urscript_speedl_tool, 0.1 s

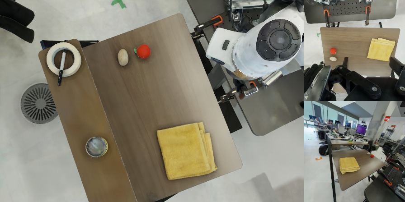R 194 937 194, -3 100 6, 37 7 -93, 89. Camera 1402, 0 99 13, 100 0 0

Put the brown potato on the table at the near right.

speedl(in_tool([-0.053, -0.050, 0.083, -0.03, 0.01, 0.08]), a=5)
rq_move(0)
